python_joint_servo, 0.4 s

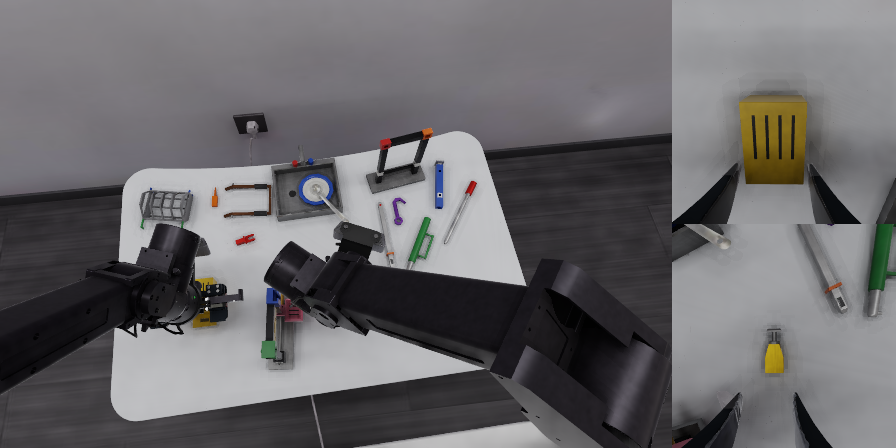R joints 50 119 72 -33 22 73, 295 -42 53, 32 -13 -94, -41 -91 -2, 37. L joints -20 107 50 -24 -3 -19, 297 199 34, 12 -1 -99, -2 -100 0, 48. Camera 135 -7 743, 37 -5 -93, -13 -99 0
right.servo_j([0.877, 2.083, 1.253, -0.579, 0.378, 1.270])
right.gripper.move(0.037)
left.servo_j([-0.352, 1.868, 0.880, -0.413, -0.051, -0.335])
left.gripper.move(0.048)

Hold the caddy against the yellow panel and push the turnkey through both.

right.servo_j([0.876, 2.085, 1.258, -0.596, 0.386, 1.273])
right.gripper.move(0.036)
left.servo_j([-0.403, 1.657, 0.797, -0.428, -0.118, -0.373])
left.gripper.move(0.058)
